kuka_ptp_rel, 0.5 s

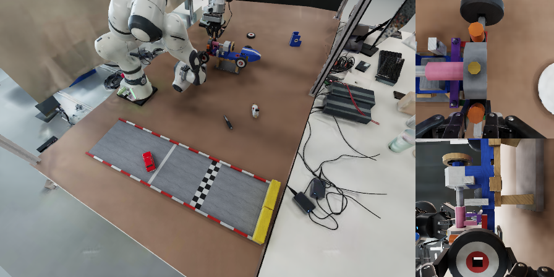R joints -16 42 37 -150 105 111 -102, 241 -112 110, -3 100 0, 0 0 -100, 76. L joints -40 5 -25 -144 -9 162 30, 228 48 142, 2 -26 -97, -100 -10 1, 23. Camera 846 -1128 869, -28 48 -83, 87 49 -2

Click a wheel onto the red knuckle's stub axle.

R: PTP_REL {A1 0.25, A2 0.40, A3 0.31, A4 0.15, A5 0.89, A6 0.23, A7 -0.53}
R: GRIP(36.1)
L: PTP_REL {A1 0.05, A2 0.00, A3 0.01, A4 0.00, A5 -0.05, A6 -0.01, A7 0.10}
L: GRIP(0.0)
